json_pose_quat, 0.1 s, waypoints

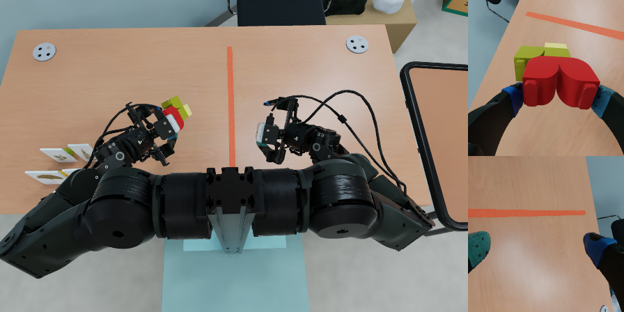R 267 -92 202, 58 59 -56, 77 -18 61, 92. L 267 160 222, 71 -39 -59, -71 -44 -55, 64. Camera -99 -1 912, 37 -1 -93, -3 -100 0
{"right": {"position": [0.267, -0.092, 0.202], "rotation": [0.008, 0.611, 0.638, 0.468], "gripper": 0.092}, "left": {"position": [0.267, 0.160, 0.222], "rotation": [0.055, -0.720, 0.525, -0.451], "gripper": 0.064}}

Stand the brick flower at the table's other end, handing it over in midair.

{"right": {"position": [0.275, -0.077, 0.202], "rotation": [0.031, 0.589, 0.670, 0.450]}, "left": {"position": [0.266, 0.122, 0.214], "rotation": [0.027, -0.645, 0.617, -0.451], "gripper": 0.023}}
